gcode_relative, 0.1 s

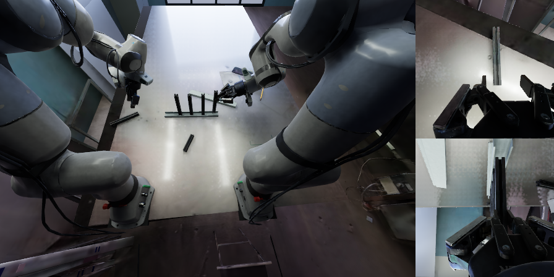R 465 -136 146, 0 87 -50, -100 0 0, 20. L 476 370 104, -26 43 -86, 86 51 0, 64. Camera -108 -42 704, 49 -5 -87, -4 -100 3

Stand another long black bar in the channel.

T1 G91 G1 X-0.9 Y-0.3 Z-3.7 A0.0 B0.0 C0.0 S0.0
T2 G91 G1 X-2.0 Y2.9 Z-5.9 A0.0 B0.0 C0.0 S62.8
